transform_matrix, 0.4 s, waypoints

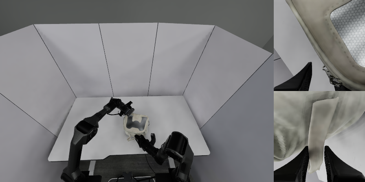R 229 -55 82, 70 61 -37, -35 -17 -92, 24. L 442 -2 115, 25 -42 -87, -59 65 -48, 33. Camera -89 -34 904, 70 -3 -71, -3 -100 1
right matrix: 0.628 -0.346 0.697 0.229 -0.773 -0.168 0.612 -0.055 -0.095 -0.923 -0.373 0.082; gripper: 0.024
left matrix: -0.770 -0.587 0.251 0.442 -0.633 0.651 -0.419 -0.002 0.083 -0.481 -0.873 0.115; gripper: 0.033

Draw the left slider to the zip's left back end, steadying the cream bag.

right matrix: 0.606 -0.354 0.713 0.233 -0.788 -0.140 0.600 -0.060 -0.112 -0.925 -0.363 0.082; gripper: 0.014
left matrix: -0.716 -0.631 0.300 0.448 -0.694 0.591 -0.412 0.012 0.082 -0.503 -0.861 0.137; gripper: 0.037
